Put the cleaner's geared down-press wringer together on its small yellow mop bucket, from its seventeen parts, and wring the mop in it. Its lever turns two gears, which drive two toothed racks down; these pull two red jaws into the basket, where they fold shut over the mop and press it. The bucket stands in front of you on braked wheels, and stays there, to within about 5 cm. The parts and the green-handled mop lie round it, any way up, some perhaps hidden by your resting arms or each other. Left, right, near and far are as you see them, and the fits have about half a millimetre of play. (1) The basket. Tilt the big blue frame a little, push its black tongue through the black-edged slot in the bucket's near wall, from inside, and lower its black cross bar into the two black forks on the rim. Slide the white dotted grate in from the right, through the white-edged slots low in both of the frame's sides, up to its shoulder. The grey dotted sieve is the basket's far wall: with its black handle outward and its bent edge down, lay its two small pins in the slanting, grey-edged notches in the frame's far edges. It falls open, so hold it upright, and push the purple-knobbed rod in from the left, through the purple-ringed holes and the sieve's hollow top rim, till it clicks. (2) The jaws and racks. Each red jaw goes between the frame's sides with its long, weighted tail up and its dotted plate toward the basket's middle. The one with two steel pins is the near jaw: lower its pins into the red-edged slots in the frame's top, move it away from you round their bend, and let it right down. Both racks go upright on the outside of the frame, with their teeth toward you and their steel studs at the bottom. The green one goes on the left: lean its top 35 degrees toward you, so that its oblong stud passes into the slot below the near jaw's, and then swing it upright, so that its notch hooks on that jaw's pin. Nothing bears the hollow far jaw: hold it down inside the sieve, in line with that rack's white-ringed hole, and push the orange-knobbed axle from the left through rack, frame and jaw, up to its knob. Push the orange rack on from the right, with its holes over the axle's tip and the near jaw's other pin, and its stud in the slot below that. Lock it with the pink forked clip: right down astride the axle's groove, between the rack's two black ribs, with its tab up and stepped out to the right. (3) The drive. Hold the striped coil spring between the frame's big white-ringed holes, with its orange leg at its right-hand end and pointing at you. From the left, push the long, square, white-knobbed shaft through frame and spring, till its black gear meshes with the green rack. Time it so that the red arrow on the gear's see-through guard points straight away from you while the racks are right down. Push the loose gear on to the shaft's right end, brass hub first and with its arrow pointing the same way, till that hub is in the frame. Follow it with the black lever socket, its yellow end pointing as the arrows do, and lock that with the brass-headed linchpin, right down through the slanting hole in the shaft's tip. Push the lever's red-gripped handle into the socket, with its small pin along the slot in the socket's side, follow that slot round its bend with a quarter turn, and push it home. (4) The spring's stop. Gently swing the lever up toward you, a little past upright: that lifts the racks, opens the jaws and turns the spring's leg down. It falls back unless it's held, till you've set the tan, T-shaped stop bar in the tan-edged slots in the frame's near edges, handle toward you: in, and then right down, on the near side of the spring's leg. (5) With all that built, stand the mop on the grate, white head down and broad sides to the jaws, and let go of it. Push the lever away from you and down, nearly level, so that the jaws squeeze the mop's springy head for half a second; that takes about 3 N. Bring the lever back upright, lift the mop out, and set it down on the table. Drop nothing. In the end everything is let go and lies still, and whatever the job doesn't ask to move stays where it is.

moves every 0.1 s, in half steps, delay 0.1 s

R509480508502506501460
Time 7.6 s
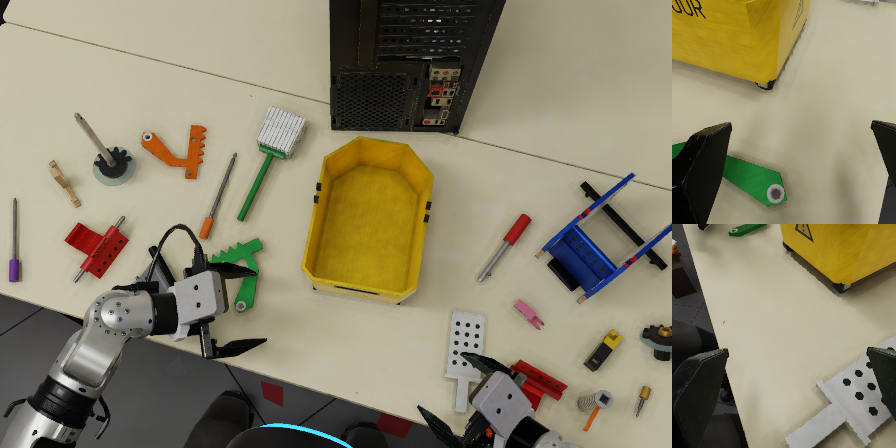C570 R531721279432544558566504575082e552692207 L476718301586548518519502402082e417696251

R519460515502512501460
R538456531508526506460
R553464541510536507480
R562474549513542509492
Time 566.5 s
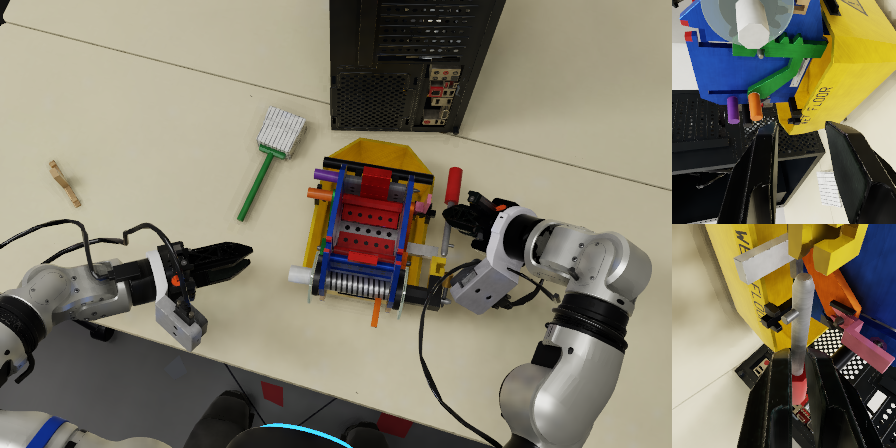C570 R532695324445569546430431519007e547659266 L474697312592525531480596481027e414660268

R491488505e491490507
R496498501e486490510
hold
R499496502e491496507
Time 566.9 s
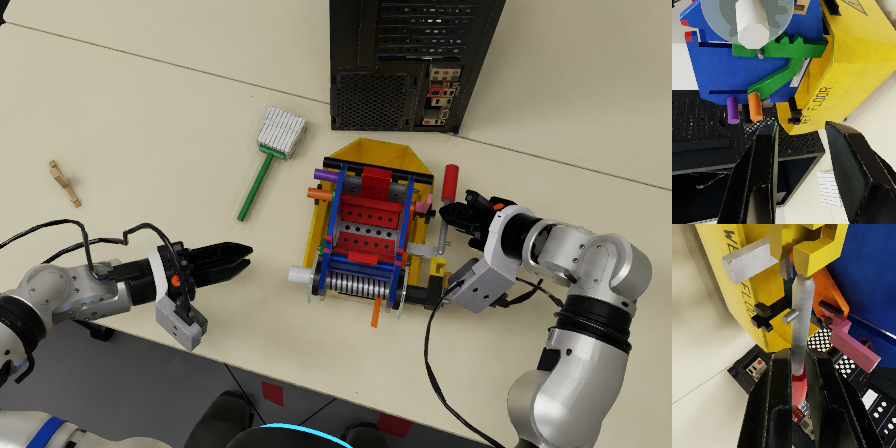C570 R530694324443568547431430518007e548659265 L474697312592525531480596481027e414660268

Re491496507
hold
hold
hold
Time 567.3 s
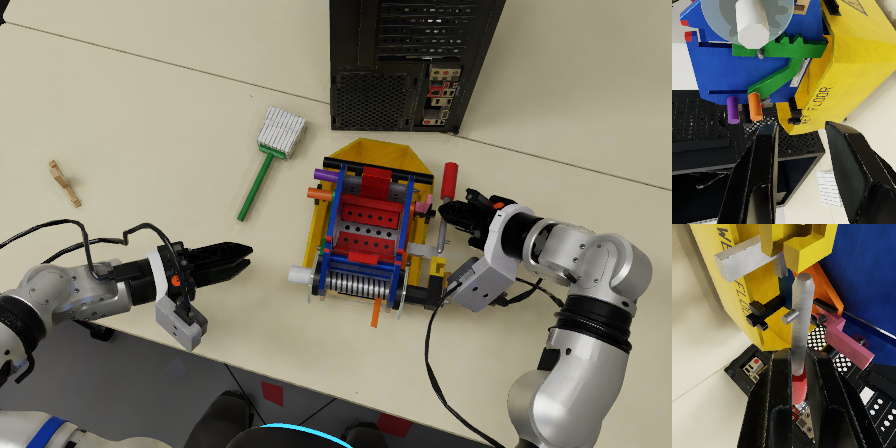C570 R530694325443567548432429517007e548659265 L474697312592525531480596481027e414660268

hold
hold
hold
R497506497496500499494
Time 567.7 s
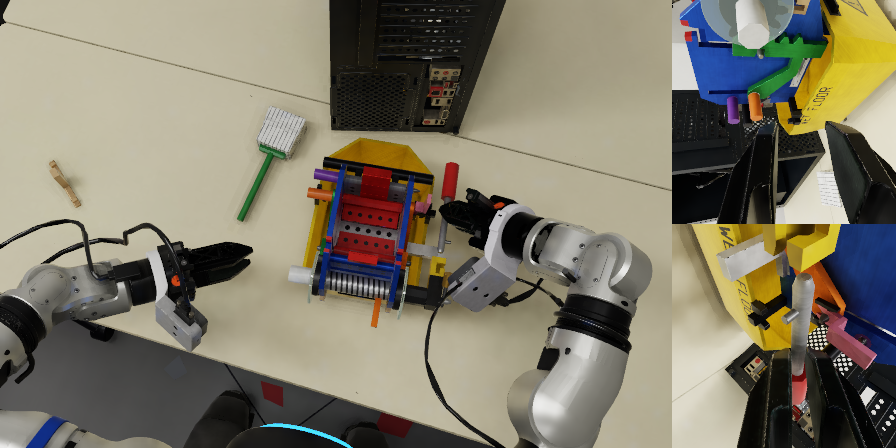C570 R531694325443567547431429517007e547659265 L474697312592525531480596481027e414660268

R496510493492500500494
R496510493492500500494
R497502497
hold
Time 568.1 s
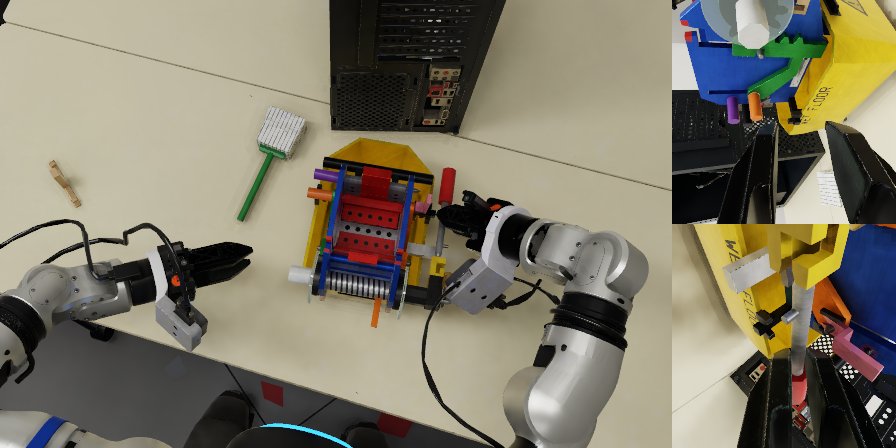C570 R530695324443569545431430520007e547659266 L474697312592525531480596481027e414660268

hold
hold
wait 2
R500500500
R502500499
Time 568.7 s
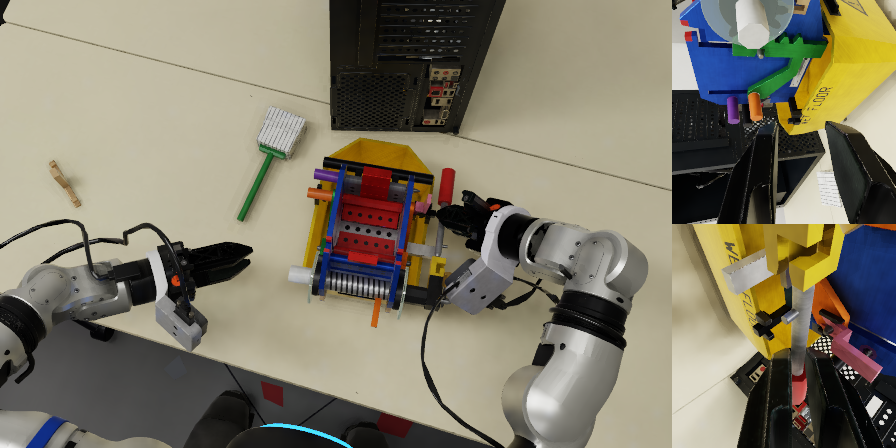C570 R530695324443569544431430520007e546659266 L474697312592525531480596481027e414660268

hold
hold
R501500496
R500500492
